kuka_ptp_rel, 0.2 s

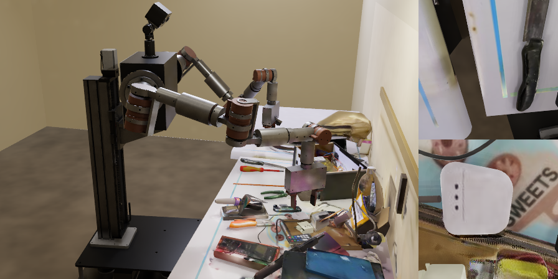R joints -13 56 11 -53 80 86 -85, 711 -372 72, -1 -1 -100, 90 43 -1, 72. L joints -135 -90 130 -95 -36 126 -50, 594 194 142, -1 -1 -100, -29 -96 1, 72. Torso joints 465. Base. Camera 532 -1906 869, -10 93 -34, 99 11 0

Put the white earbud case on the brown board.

R: PTP_REL {A1 -0.90, A2 -0.12, A3 -0.05, A4 -0.94, A5 -0.16, A6 -0.98, A7 1.56}
R: GRIP(71.9)
L: GRIP(72.0)
